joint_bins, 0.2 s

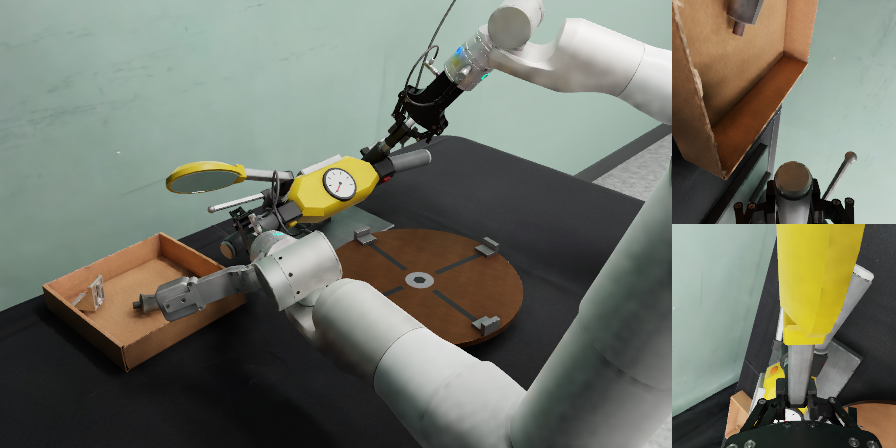R joints 51 27 -39 -84 131 -8 -71, 614 -148 173, 61 20 -77, -70 -33 -64, 18. L joints -19 8 7 -79 -113 9 28, 628 152 91, 88 -32 -36, 42 14 90, 29. Camera -103 646 613, 64 -58 -50, -67 -74 0

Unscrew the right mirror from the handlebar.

128 129 127 128 128 130 129 0 128 128 128 128 128 128 128 0
